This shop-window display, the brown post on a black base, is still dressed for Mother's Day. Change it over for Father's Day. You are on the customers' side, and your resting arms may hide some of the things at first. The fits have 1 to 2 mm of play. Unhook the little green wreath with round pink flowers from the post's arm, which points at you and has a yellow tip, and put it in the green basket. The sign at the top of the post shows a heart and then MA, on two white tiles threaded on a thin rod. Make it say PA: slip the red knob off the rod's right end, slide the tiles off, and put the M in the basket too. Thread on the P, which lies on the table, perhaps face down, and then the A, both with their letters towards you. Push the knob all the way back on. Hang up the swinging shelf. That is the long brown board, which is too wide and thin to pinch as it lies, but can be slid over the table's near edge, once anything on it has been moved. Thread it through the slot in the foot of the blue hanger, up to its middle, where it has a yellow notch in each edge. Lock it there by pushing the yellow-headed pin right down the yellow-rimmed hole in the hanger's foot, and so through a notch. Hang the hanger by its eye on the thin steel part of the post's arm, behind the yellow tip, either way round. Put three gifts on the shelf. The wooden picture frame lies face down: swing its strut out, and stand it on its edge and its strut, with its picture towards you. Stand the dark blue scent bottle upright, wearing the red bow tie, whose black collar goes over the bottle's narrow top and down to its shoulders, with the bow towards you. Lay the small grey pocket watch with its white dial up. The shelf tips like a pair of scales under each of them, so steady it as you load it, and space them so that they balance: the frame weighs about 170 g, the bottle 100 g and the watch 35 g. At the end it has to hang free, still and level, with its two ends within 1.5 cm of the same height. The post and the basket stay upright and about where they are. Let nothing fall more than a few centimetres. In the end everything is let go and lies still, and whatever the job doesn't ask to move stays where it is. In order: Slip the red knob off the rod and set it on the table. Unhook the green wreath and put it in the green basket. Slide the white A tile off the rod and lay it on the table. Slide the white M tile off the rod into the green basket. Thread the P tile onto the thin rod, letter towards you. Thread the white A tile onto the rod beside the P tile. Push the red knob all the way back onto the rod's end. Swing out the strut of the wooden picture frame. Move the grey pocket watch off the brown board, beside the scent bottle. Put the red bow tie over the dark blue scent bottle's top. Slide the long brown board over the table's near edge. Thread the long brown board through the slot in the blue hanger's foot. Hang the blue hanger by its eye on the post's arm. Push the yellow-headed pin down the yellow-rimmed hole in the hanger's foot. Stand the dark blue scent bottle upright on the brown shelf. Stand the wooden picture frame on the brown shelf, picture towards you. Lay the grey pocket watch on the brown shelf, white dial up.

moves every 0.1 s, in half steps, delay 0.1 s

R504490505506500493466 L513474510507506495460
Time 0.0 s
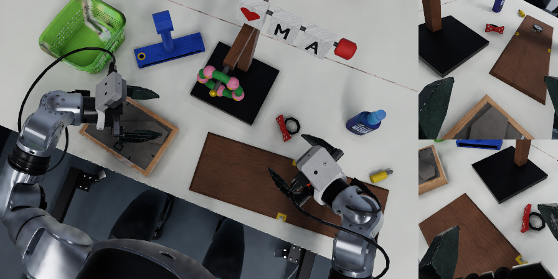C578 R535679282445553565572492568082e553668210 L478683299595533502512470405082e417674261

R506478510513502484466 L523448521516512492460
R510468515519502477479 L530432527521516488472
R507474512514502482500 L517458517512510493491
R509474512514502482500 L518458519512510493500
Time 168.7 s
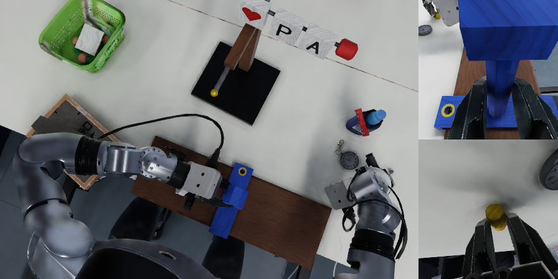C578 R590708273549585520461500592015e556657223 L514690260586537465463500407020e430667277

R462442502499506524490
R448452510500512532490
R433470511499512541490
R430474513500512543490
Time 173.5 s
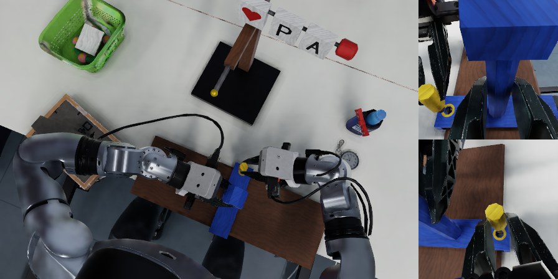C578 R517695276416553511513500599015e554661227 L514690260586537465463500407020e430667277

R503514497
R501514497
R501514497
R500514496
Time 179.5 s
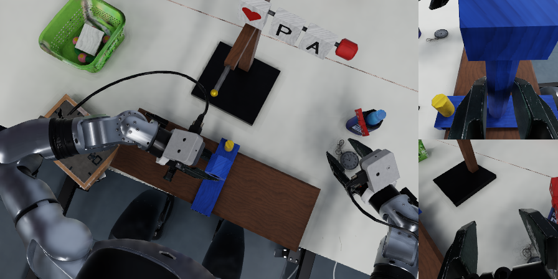C578 R561681286457540581588498548045e558651211 L505677274584538460459497409020e424655278

R537486507503522503500 L481462561
R544488508501524504500 L487460561500504496490
R547486510503526503500 L489458565503506497490
R549486511503528503500 L489456571505504496490
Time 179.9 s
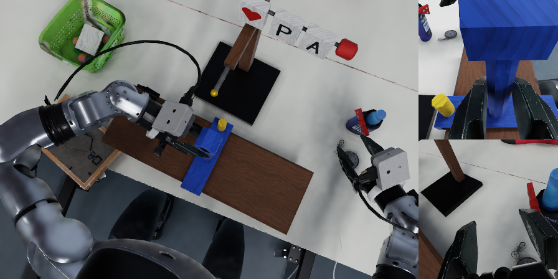C578 R567679288467538587593498536045e558650211 L502671283582537456454496411020e425653279

R540488510503522503500 L489464565505502496490
R530490505503516501500 L493474543
R531490507503516503500 L499482526
R533490507501516504500 L499486513
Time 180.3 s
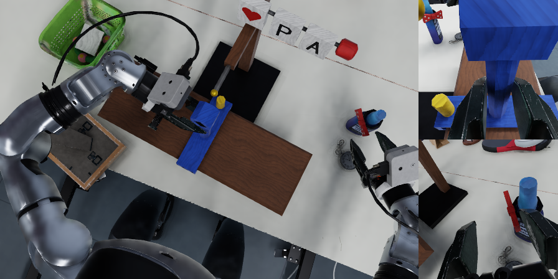C578 R572678289475537590596499527045e558650212 L501668291581538456453497412020e428652281

R535490508501518504500 L501486508
R531494507501516502500 L503486507
R526494505503514501500 L504486509
R526494505503512501500 L503488507
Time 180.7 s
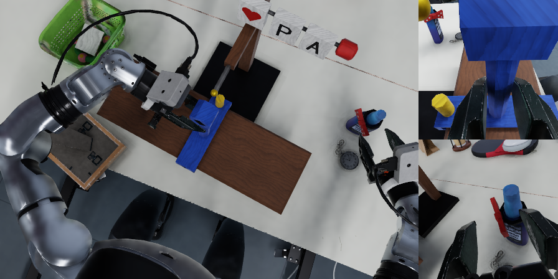C578 R576677291482535592598500520045e558651213 L501668291582537456453498412020e428652281

R525494503501512502500 L501492504
R526494505501512502500 L501494502
R520496503501510502500 L500496500
R515498500501506502500
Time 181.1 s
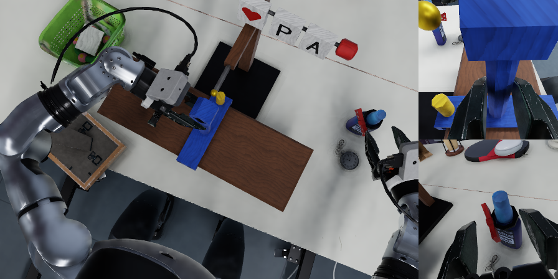C578 R579676292486535593599500515045e558651214 L501667292582537456453499411020e428651281

R510498498
R507496497
R506498498
R506496498
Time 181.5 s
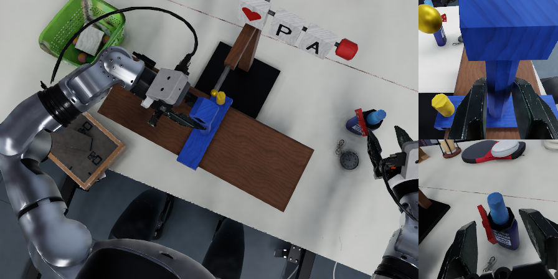C578 R580676292487535593599500514045e558651215 L501667292582537456453499412020e428651281

R506496498
R504498499
R504498499
hold
hold
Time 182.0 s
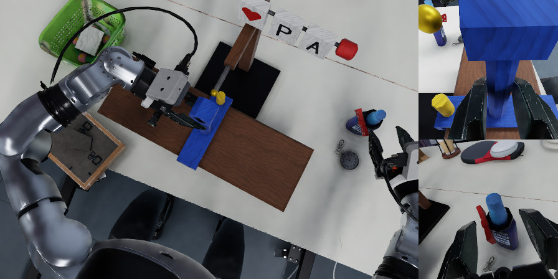C578 R580676292487535593599500513045e558651215 L501667292582537456453499411020e428651281

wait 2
L504500509503500501490
L508500516
L513502523
L512506521
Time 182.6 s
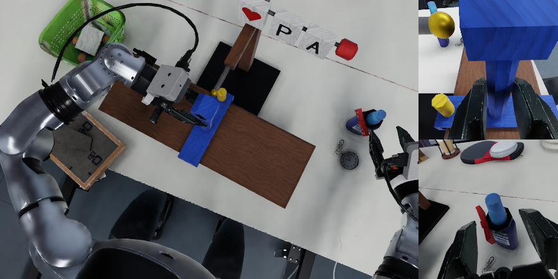C578 R580676292487535593599500513045e558651215 L502666293583536457454500411020e430651282

L511506522
L511506523
L515504528
L518504534
